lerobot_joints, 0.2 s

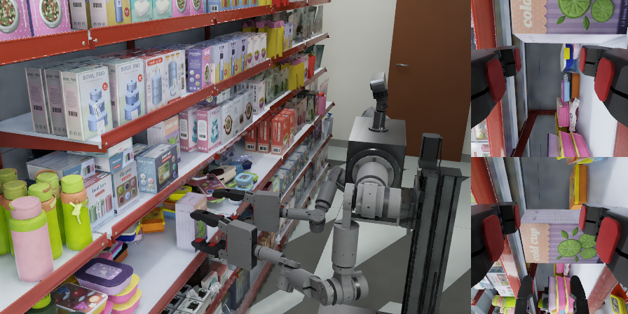R joints 126 -86 -12 63 -58 -77 33, 734 -119 -168, 99 11 0, 0 1 -100, 106. L joints -89 -88 144 -72 115 40 -32, 748 85 -174, 95 -31 0, 1 4 -100, 106. Torso joints 547. Base. Camera 62 1697 774, 29 -89 -34, -95 -30 0
{"right_j1.pos": 125.5, "right_j2.pos": -86.0, "right_j3.pos": -12.4, "right_j4.pos": 63.2, "right_j5.pos": -57.8, "right_j6.pos": -76.9, "right_j7.pos": 33.1, "right_grip.pos": 100, "left_j1.pos": -89.5, "left_j2.pos": -88.5, "left_j3.pos": 143.7, "left_j4.pos": -71.8, "left_j5.pos": 114.9, "left_j6.pos": 40.2, "left_j7.pos": -32.3, "left_grip.pos": 100, "t1.pos": 546.6, "forward.pos": 0.0, "left.pos": 0.0, "turn_left.pos": 0.0}

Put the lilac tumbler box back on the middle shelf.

{"right_j1.pos": 125.3, "right_j2.pos": -86.1, "right_j3.pos": -12.8, "right_j4.pos": 62.1, "right_j5.pos": -58.0, "right_j6.pos": -76.8, "right_j7.pos": 34.2, "right_grip.pos": 100, "left_j1.pos": -89.9, "left_j2.pos": -88.9, "left_j3.pos": 144.1, "left_j4.pos": -70.1, "left_j5.pos": 115.7, "left_j6.pos": 41.0, "left_j7.pos": -33.7, "left_grip.pos": 100, "t1.pos": 546.6, "forward.pos": 0.0, "left.pos": 0.0, "turn_left.pos": 0.0}
